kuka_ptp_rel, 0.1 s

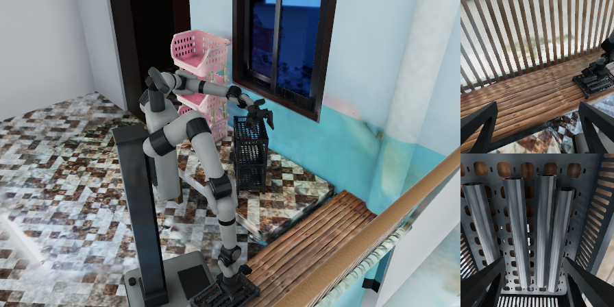R joints -28 55 -102 -54 72 6 -8, 104 -449 48, -8 -1 -100, 34 -94 -2, 57. L joints -47 52 -48 -109 46 8 -50, 456 -17 527, 1 -93 -38, -100 1 -5, 81. Camera -291 -1429 1482, 31 76 -56, 93 -38 0

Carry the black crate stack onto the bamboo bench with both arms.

R: PTP_REL {A1 -1.12, A2 0.93, A3 -0.71, A4 -1.55, A5 0.09, A6 0.32, A7 0.26}
R: GRIP(58.0)
L: GRIP(82.0)
